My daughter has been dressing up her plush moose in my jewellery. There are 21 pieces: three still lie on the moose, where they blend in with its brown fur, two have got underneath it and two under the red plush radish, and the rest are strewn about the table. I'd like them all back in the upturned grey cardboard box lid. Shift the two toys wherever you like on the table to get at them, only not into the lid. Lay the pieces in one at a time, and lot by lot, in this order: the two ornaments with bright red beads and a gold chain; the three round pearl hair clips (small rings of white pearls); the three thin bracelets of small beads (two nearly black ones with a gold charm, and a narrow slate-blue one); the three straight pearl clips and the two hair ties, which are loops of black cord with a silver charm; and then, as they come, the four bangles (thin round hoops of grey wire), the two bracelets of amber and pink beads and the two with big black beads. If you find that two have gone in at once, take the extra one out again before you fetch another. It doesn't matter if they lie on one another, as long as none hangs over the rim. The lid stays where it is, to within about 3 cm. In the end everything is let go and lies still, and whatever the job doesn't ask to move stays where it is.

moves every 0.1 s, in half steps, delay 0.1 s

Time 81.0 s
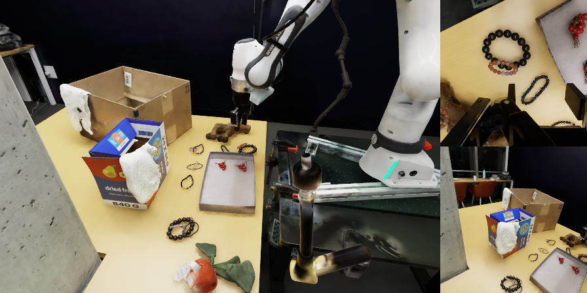C535 R521636485500600502445501416059e595489445

R465520575496486499500
R464520586496484499500
R465520569497486500500
R464522574497486500500
R464522576497486500500
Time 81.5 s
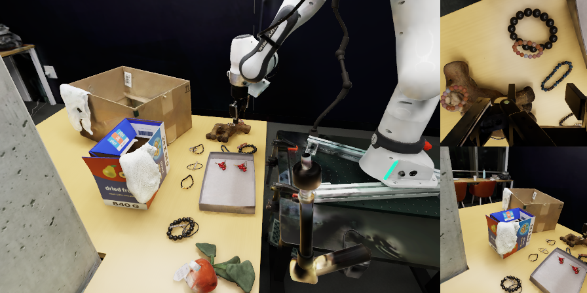C535 R520635497500600502451502413059e594492451

R462522588497484500500
R465520572497486500500
R466522570497488500500
R466524565497490500500
R465522562497492500500
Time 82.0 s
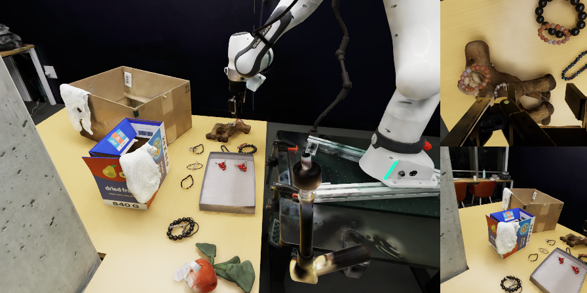C535 R518635512500600502458502409059e593497457

R466522558497492500500
R468522549497494500500
R470522537496494502500
R473522530
R474522525
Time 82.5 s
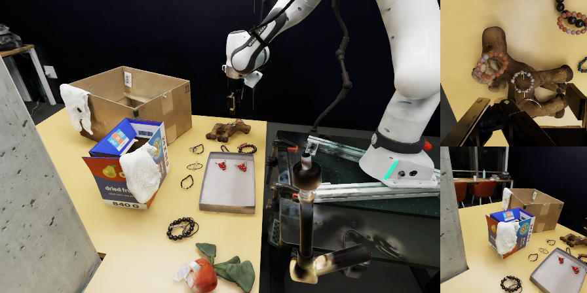C535 R517636521501600501461501408059e592501461

R476522524
R474520523
R474520523
R475520521
R475520516
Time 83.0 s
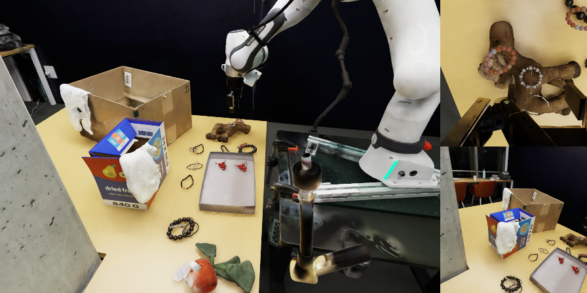C535 R516636525501600501462501408059e592503463

R477522510
R478522505
R479522504
R479520504
R479520504
